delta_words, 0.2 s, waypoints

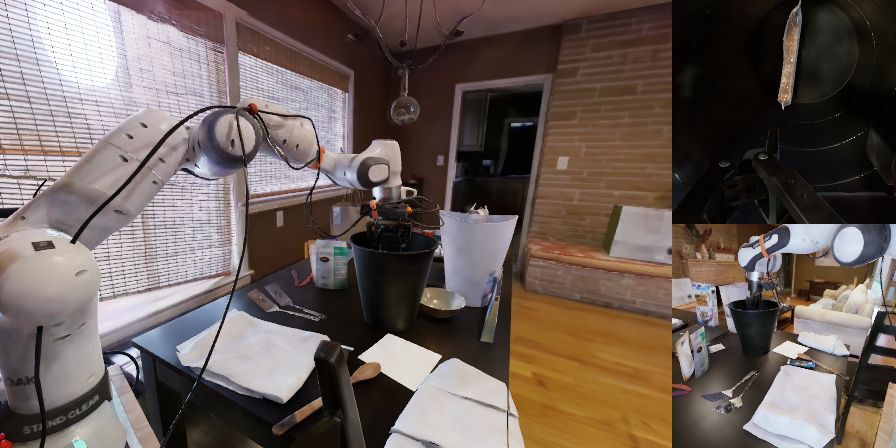R 175 290 915, 10 99 9, -93 6 37, 65. Camera 522, 0 22 98, 100 -1 0

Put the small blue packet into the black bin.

R left 6 up 15 near 8 tipaway 0 close 1
